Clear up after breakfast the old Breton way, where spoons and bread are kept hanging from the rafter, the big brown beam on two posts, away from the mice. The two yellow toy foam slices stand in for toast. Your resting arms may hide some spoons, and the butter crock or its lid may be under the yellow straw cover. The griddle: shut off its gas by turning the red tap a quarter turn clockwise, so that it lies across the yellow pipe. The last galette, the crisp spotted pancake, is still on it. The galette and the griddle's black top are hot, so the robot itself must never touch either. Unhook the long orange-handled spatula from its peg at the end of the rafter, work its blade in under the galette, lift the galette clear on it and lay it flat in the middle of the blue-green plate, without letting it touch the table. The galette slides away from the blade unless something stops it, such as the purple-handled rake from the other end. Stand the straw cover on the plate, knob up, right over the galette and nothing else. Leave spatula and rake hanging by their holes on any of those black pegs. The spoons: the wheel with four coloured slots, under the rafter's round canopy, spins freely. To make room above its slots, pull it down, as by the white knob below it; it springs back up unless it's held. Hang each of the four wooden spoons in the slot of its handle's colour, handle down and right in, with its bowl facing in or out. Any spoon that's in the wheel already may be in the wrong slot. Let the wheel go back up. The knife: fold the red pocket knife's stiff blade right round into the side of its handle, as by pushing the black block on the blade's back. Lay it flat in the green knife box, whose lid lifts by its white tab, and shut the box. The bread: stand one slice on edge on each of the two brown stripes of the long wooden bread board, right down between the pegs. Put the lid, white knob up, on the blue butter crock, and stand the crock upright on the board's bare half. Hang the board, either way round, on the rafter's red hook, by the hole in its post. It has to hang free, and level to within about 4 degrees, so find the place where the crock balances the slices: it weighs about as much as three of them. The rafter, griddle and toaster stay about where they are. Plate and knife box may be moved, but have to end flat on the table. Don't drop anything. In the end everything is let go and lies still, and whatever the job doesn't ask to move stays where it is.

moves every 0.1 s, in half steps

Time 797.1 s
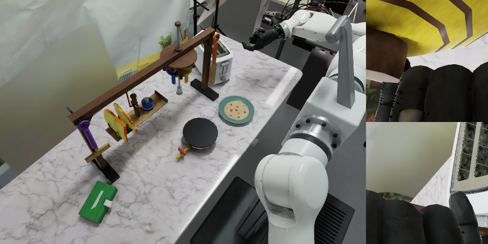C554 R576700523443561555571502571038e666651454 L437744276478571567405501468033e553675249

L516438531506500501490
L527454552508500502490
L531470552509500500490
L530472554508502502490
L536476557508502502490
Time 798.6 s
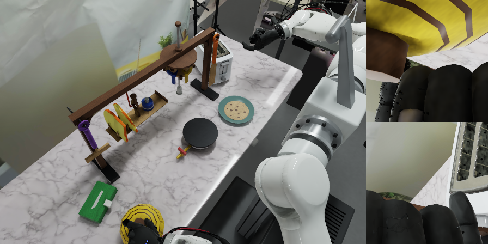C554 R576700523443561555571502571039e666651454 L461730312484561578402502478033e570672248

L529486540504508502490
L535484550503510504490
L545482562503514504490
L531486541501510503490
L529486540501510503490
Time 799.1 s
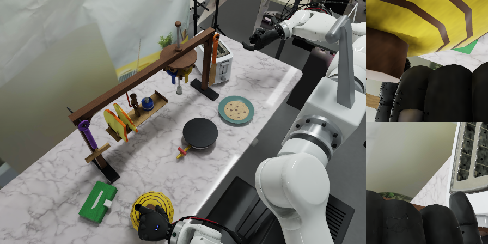C554 R576700523443561555571502571039e666651454 L470728323490560579401500487033e572671247

L535484550502514505490
L545482562502516505490
L531488541501510503490
L531486541501512503490
L537484551500516504490
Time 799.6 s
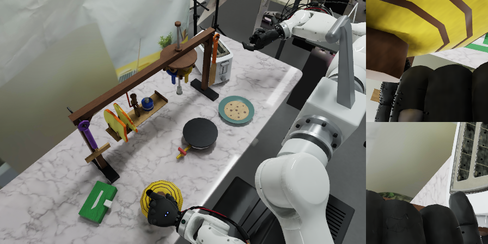C554 R576700523443561555571502571039e666651454 L479725334497560580400498498033e571670247

L545482562503518504490
L531486541501512503490
L528486542501512503490
L536486553500516504490
L545484562500518504490
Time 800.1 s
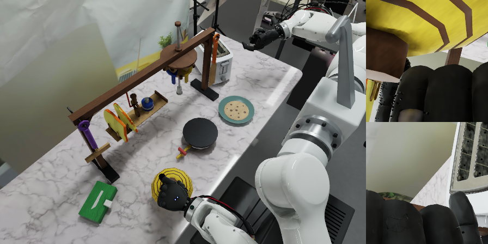C554 R576700523443561555571502571039e666651454 L489723346506560579401495511033e569670246

L530486543501512503490
L530486543501514503490
L537486551500518504490
L543482561500520504490e481514506
L528486542501512503490e490512506
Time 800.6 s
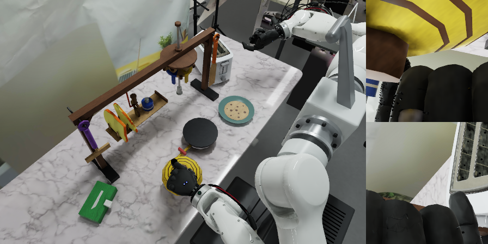C554 R576700523443561555571502571039e666651454 L498721358515561577403493524033e564672247

L528486542501512503490
L537488551500516504490
L545482562500520504490
L530486543501514503490
L528486542500514504490
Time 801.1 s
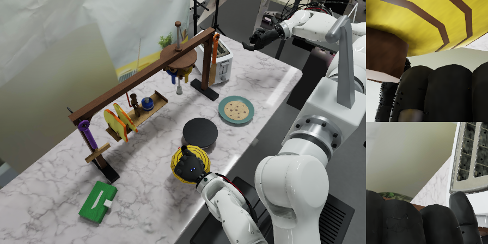C554 R576700523443561555571502571039e666651454 L506720369523563574407492536033e560676249

L537490551498518504490
L545486562500522504490
L528486542501514503490
L528488542501514503490
L537490551498518504490
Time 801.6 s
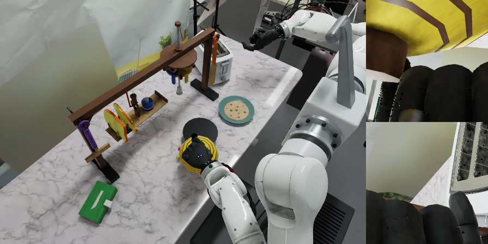C554 R576700523443561555571502571039e666651454 L516719381532565569414490550033e554682253

L545488562498522504490
L528488542501514503490
L528488542501514503490
L537494551498518504490
L543490561500520504490
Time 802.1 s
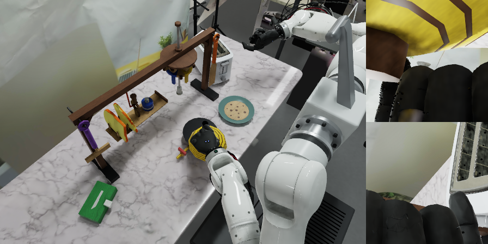C554 R576700523443561555571502571039e666651454 L525718393541567561423490563033e549690261

L526490541501514503490
L528492542499514502490
L534496552496518503490
L542492562499522502490
L525492542501514503490
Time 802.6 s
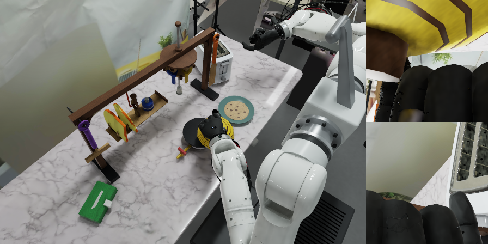C554 R576700523443561555571502571039e666651454 L534717405549569553433490574033e545697273

L526496541499514502490
L534500552496518503490
L538496561498520504490
L523496542501512503490
L523500542499514502490e479510545
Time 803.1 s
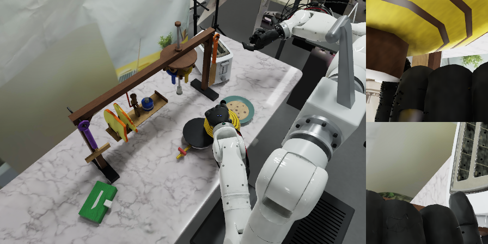C554 R576700523443561555571502571039e666651454 L542718417554571544444491583033e542702285

L531504552497518501490e473512560
L537500562497520501490
L523500542499512502490
L523504542500512500490
L529510553497516501490
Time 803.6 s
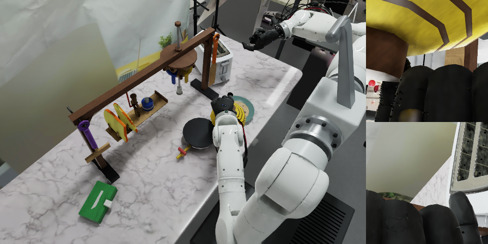C554 R576700523443561555571502571039e666651454 L550720429559573534457493590033e539705299

L535510563496520500490
L519506541498512499490
L517510541498510499490
L524518553496514498490
L530518563496518498490
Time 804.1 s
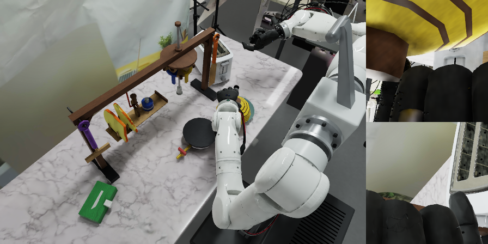C554 R576700523443561555571502571039e666651454 L558723442564573523469497595033e537705315

L514514541498510499490
L513516540499508497490
L516522547497512496490
L517522549497512496490
L508520540499508497490
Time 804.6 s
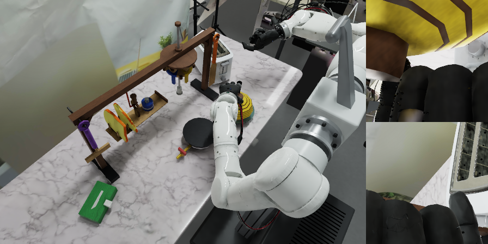C554 R576700523443561555571502571039e666651454 L563729453568572515479499598033e537702328

L505512525
L502514514
L502516510500502500490
L499518506
L499512506
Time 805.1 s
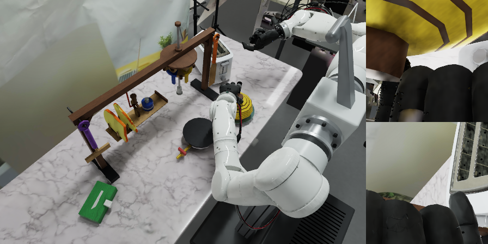C554 R576700523443561555571502571039e666651454 L564734456568572513481500598033e538701333

L500512504
L500510504501502498490
L499510506
L498508508
L498504504
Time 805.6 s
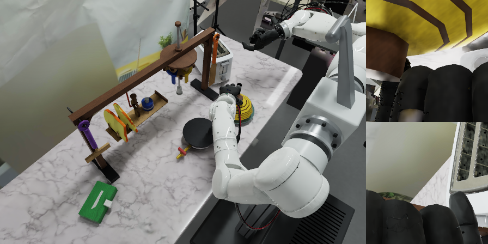C554 R576700523443561555571502571039e666651454 L564737457569572513482500598033e538700334

hold
L497496501
L497496501
L497496501
L497496501
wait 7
L502510501
L504520502
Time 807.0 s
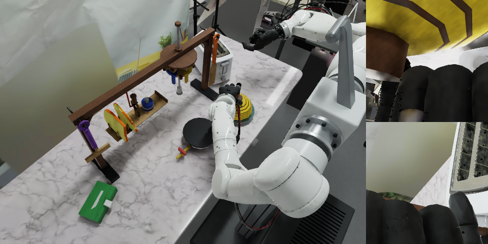C554 R576700523443561555571502571039e666651454 L564738458569571513481499598033e538700334

L504524502498500499490
L505516503
L504514502
L504514500
L504512500
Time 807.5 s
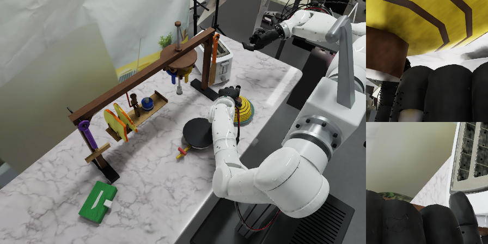C554 R576700523443561555571502571039e666651454 L564741458569571513481500598033e539700335

L504506500
L503506499
L501502498498502499506
L501500498
L500498500498500499521
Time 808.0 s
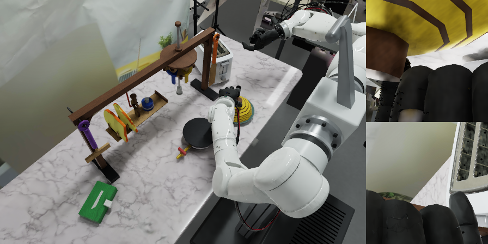C554 R576700523443561555571502571039e666651454 L564742458570571512482501598035e538700335

L502496501500500500521
L502496501500500500511
hold
hold
hold
L500470500
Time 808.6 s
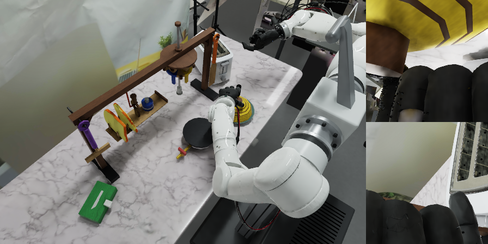C554 R576700523443561555571502571039e666651454 L564740458570571512482501598047e538700335

L500440500
L493418487
L486418470
L477414454
L475410444
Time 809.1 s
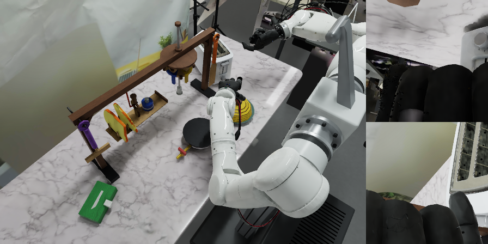C554 R576700523443561555571502571039e666651454 L561721451570571511482502598047e535701329

L471408442
L471408442
L484444467
L495482488
L502504496
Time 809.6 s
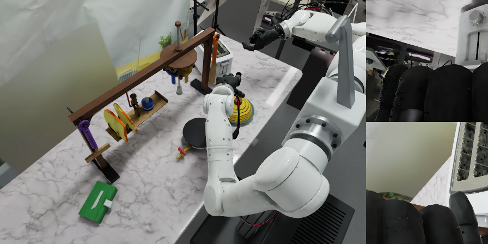C554 R576700523443561555571502571039e666651454 L556707442570571512482500598047e531701323

L501504498
hold
hold
hold
hold
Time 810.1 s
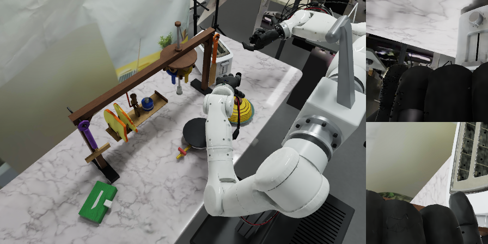C554 R576700523443561555571502571039e666651454 L556707442570571512482501598047e531702323

hold
hold
hold
hold
hold
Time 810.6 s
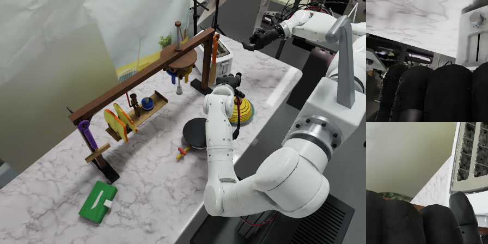C554 R576700523443561555571502571039e666651454 L557707442570571512482501598047e531702323

hold
hold
hold
hold
hold
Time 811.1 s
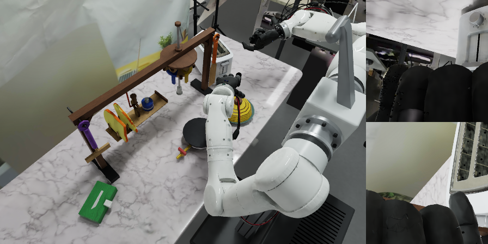C554 R576700523443561555571502571039e666651454 L557707442570571512482501598047e531702323

done
